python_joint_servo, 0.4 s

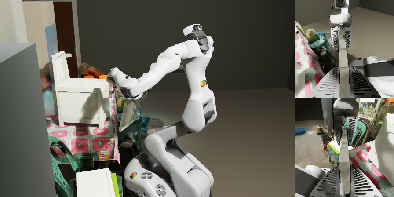R joints -44 -43 -37 -91 15 -4 74, 294 11 197, -12 83 -55, 98 20 9, 30. L joints 69 67 10 -126 -25 32 -58, 268 103 226, 14 -68 -72, -99 -13 -7, 29. Base. Camera -1026 1550 945, 58 -74 -34, -78 -62 0
right.servo_j([-0.773, -0.746, -0.650, -1.591, 0.262, -0.067, 1.285])
right.gripper.move(0.030)
left.servo_j([1.212, 1.174, 0.183, -2.196, -0.443, 0.563, -1.009])
left.gripper.move(0.029)
base.move(0.000, 0.000, 0.000)

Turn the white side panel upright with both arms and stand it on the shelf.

right.servo_j([-0.599, -0.708, -0.751, -1.442, 0.328, -0.133, 1.349])
right.gripper.move(0.062)
left.servo_j([0.853, 1.105, 0.436, -1.989, -0.474, 0.623, -1.164])
left.gripper.move(0.000)
